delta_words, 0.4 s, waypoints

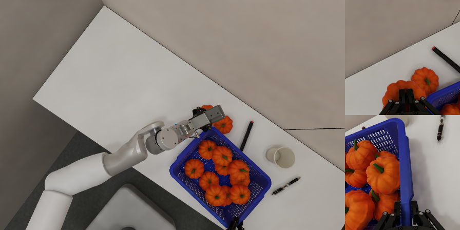R 257 920 -340, 34 59 73, 68 38 -63, 17. L 141 834 68, 65 67 36, 48 1 -88, 4. Camera 1012, 0 100 8, 100 0 0

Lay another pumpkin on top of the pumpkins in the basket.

R right 0 close 17 L left 1 up 11 near 11 tipaway 0 close 4
